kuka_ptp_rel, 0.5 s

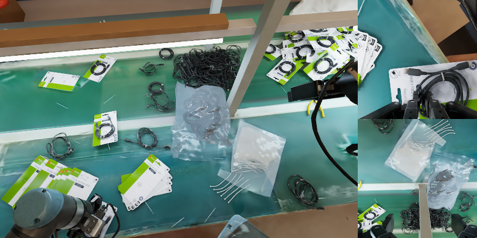R joints 45 -126 110 -95 -70 -40, 376 -317 411, 47 2 -88, 0 100 3, 87. L joints 59 -122 158 -127 -90 -86, 232 277 24, 0 0 -100, -83 56 0, 14. Camera 150 1 754, 51 -6 -86, -12 -99 0

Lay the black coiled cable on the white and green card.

L: PTP_REL {A1 -0.06, A2 0.39, A3 0.04, A4 -0.44, A5 0.00, A6 -0.06}
L: GRIP(0.0)
